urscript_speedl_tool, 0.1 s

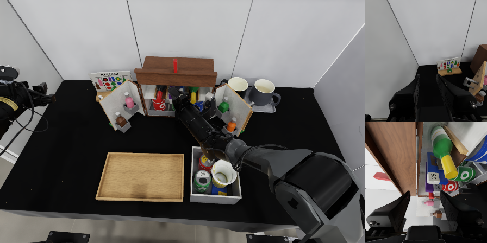R -24 468 418, -51 8 85, 15 99 0, 69. L -407 362 371, -17 39 91, 97 22 9, 38. Camera 638, 0 82 57, 100 0 0

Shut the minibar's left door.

speedl(in_tool([0.069, -0.093, -0.079, -0.05, 0.05, -0.34]), a=5) # right
rq_move(74) # right
speedl(in_tool([0.042, 0.033, 0.095, -0.30, 0.45, 0.29]), a=5) # left
rq_move(171) # left
